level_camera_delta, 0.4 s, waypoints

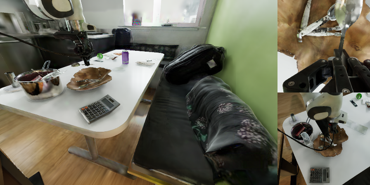R -301 192 660, 3 100 6, -94 0 34, 9. Camera 314, 1 50 86, 100 -3 0

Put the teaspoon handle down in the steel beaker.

R415391474461492508491
